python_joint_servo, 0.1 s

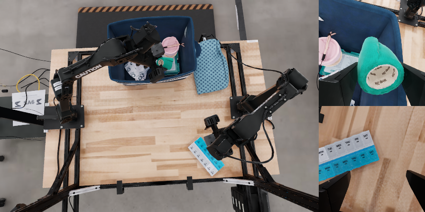R joints 40 78 62 -61 7 21, -155 -236 157, -6 25 -97, 96 29 2, 79. L joints 21 115 123 -57 10 3, 157 -35 293, 7 -66 -75, -97 -22 10, 49. Camera -167 -6 1041, 19 -1 -98, -6 -100 0
right.servo_j([0.694, 1.363, 1.086, -1.057, 0.119, 0.367])
right.gripper.move(0.079)
left.servo_j([0.364, 2.001, 2.145, -1.002, 0.170, 0.045])
left.gripper.move(0.049)

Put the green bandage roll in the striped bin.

right.servo_j([0.874, 1.436, 1.001, -0.947, 0.090, 0.348])
right.gripper.move(0.080)
left.servo_j([0.437, 2.143, 2.173, -0.930, 0.215, -0.309])
left.gripper.move(0.006)
